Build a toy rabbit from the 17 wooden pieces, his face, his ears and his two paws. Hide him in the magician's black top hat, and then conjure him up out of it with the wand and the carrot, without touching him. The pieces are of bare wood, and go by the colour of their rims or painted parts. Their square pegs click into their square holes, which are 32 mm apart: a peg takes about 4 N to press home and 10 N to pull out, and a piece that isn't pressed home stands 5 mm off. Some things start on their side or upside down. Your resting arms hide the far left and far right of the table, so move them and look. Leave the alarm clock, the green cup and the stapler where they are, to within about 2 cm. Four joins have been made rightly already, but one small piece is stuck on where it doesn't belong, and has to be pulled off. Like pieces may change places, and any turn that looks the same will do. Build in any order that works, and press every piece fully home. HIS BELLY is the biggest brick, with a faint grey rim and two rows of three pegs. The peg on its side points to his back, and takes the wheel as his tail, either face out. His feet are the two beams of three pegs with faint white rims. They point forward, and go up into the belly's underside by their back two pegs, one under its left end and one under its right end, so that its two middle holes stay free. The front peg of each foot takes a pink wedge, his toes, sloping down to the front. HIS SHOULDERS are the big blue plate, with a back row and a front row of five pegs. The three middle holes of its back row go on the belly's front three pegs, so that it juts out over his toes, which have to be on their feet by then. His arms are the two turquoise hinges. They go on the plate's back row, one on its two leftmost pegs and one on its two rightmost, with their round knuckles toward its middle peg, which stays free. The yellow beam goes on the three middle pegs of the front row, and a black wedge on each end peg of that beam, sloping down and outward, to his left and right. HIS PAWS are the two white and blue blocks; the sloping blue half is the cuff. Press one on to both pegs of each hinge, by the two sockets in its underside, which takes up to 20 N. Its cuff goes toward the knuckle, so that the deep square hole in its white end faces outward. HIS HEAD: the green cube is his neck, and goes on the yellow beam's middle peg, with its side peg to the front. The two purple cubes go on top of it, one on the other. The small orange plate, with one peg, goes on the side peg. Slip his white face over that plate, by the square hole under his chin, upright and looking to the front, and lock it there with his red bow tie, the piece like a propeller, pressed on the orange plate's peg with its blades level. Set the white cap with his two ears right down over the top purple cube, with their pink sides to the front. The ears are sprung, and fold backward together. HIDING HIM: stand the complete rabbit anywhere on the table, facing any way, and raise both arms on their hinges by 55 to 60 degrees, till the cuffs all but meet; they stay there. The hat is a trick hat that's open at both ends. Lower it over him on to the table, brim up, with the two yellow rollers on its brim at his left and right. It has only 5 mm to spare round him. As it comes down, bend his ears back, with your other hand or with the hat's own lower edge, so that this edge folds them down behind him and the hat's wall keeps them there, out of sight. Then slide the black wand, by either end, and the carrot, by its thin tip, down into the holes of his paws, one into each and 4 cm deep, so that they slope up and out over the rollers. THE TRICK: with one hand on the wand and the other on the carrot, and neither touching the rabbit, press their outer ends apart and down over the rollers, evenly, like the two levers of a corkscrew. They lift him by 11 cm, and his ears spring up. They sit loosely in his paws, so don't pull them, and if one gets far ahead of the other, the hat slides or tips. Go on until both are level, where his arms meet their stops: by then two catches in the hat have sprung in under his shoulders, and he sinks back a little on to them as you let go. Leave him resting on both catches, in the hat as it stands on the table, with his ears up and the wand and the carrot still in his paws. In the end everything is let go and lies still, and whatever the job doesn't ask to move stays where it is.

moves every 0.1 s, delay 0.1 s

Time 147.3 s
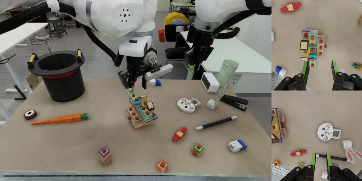C538 R563581389499600504589499546022e601503273 L503587358502600503417504444049e412506279

R522499506 L523504492499498500500
R536496510501500501500 L536508486
R520497505 L521505493
R515499504 L518503496500498500500
